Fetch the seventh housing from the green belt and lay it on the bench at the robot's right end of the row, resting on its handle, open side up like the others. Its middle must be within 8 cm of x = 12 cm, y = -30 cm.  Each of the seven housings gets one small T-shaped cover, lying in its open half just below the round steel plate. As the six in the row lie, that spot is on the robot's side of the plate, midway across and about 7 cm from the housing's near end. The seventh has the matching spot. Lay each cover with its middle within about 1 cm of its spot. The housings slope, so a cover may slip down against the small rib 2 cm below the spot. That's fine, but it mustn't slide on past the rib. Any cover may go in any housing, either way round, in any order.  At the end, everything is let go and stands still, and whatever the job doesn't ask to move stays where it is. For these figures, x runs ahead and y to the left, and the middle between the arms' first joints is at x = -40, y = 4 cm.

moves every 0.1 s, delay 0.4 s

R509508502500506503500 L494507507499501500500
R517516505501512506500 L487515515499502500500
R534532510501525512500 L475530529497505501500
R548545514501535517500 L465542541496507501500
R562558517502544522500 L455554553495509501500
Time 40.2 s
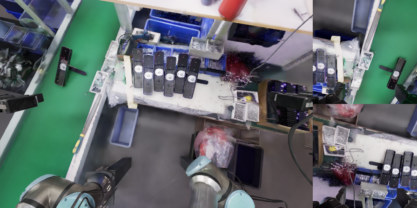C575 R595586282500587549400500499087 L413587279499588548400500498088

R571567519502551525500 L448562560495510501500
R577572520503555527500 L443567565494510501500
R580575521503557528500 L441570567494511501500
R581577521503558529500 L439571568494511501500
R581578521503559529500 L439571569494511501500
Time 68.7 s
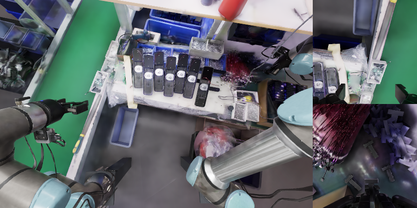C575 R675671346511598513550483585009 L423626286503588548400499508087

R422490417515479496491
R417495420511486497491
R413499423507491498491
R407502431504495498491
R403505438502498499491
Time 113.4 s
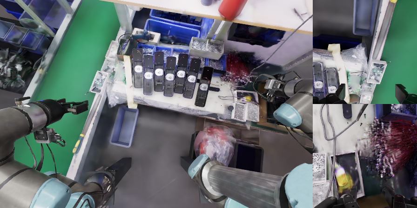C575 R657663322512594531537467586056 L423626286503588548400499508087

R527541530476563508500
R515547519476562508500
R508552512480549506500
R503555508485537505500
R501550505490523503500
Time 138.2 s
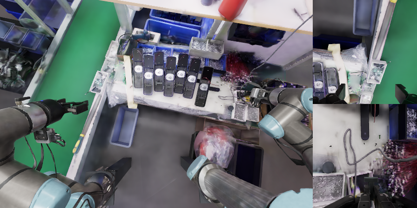C575 R627664305508591540519459589009 L423626286503588548400499508087

R388502522500496497491
R387502526500496497491
R387501530501496497491
R387501531501496498491
R387501531501496498491
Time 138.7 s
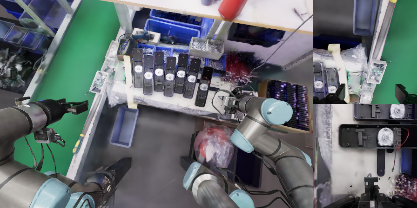C575 R591666303509591540515459590009 L423626286503588548400499508087

R387501531501496498491
R386502532500496497491
R386502531500496497491
R385502531500496497491
R385502531500496497491
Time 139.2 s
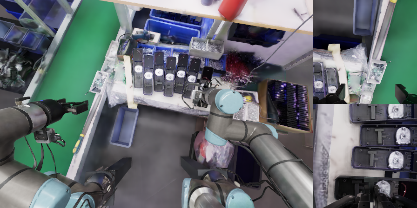C575 R557666313509591541510458590009 L423626286503588548400499508087

R385502531500496498491
R386502531500496498491
R387506532500496498491
R387509533500496497491
R394516533500496497491
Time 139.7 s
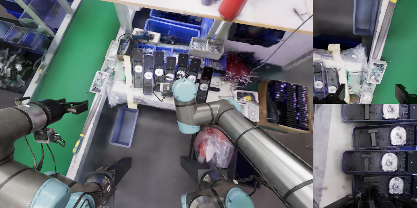C575 R527667322510591541506458591009 L423626286503588548400499508087

R401522532500496497491
R420523527500497498491
R436522522500497499491
R458516515
R474511509
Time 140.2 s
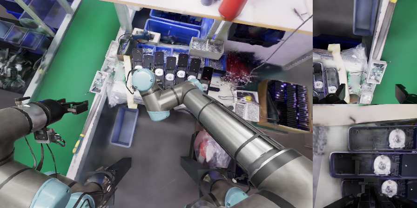C575 R491670333511590541500459591009 L423626286503588548400499508087

R486506505
R493503503
R497501501
hold
R502499500
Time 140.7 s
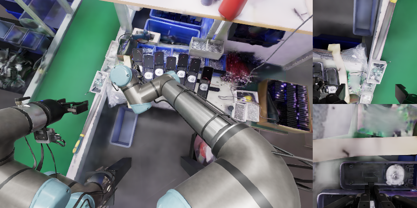C575 R478675337511590541498459591009 L423626286503588548400499508087

R503498499
R503498499
R503498499
R503498500
R502498500
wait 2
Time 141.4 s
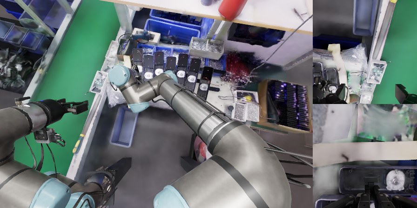C575 R478676337511590541498459591009 L423626286503588548400499508087

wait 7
R497508504
R496515508
R496520510
R497523511
R498521510
R500519509
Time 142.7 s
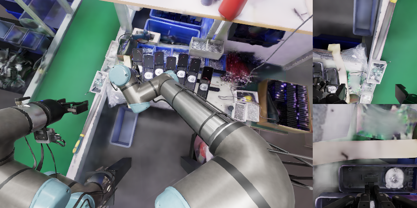C575 R478676338511590541498459591009 L423626286503588548400499508087

R500514507
R501510505
R501507503500501499514
R501505502500501499511
R501492496500501500511
